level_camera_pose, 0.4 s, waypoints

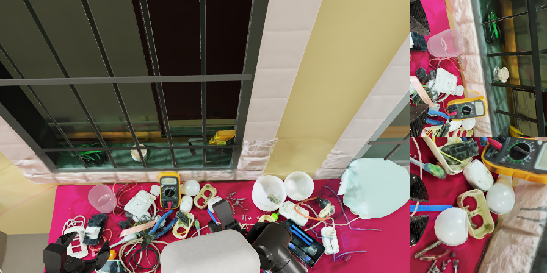R 31 1297 361, -27 80 53, 89 0 46, 18. L -335 1101 262, 22 56 80, 97 0 -26, 92. Camera 1334, 0 88 47, 100 1 0
R508824340473580553589500546018 L416775316522556580597500474092

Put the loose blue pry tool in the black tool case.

R507831341473581553588499547017
